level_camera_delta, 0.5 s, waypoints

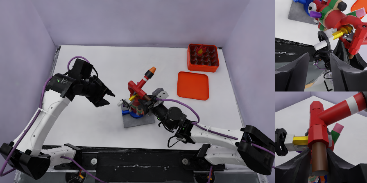R 26 749 408, -66 -1 75, 75 1 66, 23. L -119 701 385, 39 85 36, 62 -53 58, 36. Camera 965, 0 86 51, 100 0 0

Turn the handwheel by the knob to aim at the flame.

R502500502500501499477 L498495489543539490500
